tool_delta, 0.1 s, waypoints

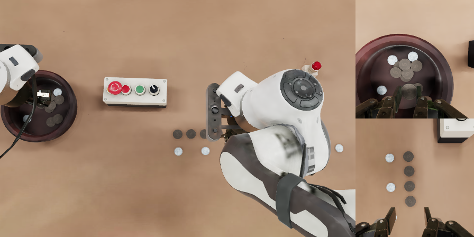R 138 783 126, -18 98 1, 0 -1 100, 50. L -348 780 189, 5 100 4, 100 -5 -4, 27. Camera 892, 2 98 18, 100 -2 0

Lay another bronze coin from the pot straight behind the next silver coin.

R517499452501533498500 L495530443465498498473
